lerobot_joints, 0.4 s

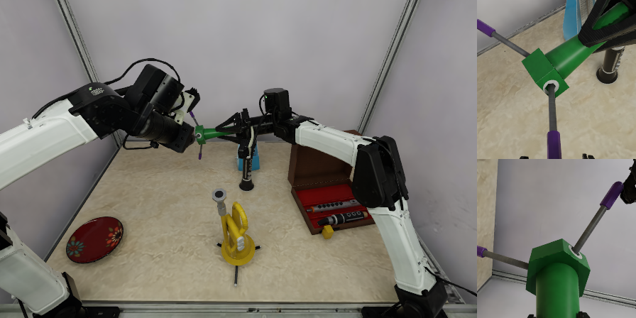R joints 34 133 121 -3 -61 -114, 416 59 278, -11 99 -12, -20 9 98, 26. L joints -48 90 102 -58 -22 -7, 320 143 325, 71 -23 -67, -45 -88 -17, 29. Camera -170 7 659, 77 0 -64, 0 -100 0
{"right_j1.pos": 34.1, "right_j2.pos": 132.6, "right_j3.pos": 121.1, "right_j4.pos": -3.1, "right_j5.pos": -61.4, "right_j6.pos": -114.0, "right_grip.pos": 28, "left_j1.pos": -47.6, "left_j2.pos": 89.6, "left_j3.pos": 102.0, "left_j4.pos": -58.0, "left_j5.pos": -21.6, "left_j6.pos": -7.2, "left_grip.pos": 30}

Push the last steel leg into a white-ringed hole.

{"right_j1.pos": 34.4, "right_j2.pos": 132.5, "right_j3.pos": 120.4, "right_j4.pos": -2.6, "right_j5.pos": -62.0, "right_j6.pos": -113.9, "right_grip.pos": 17, "left_j1.pos": -49.1, "left_j2.pos": 87.1, "left_j3.pos": 101.9, "left_j4.pos": -62.4, "left_j5.pos": -23.3, "left_j6.pos": -9.4, "left_grip.pos": 31}
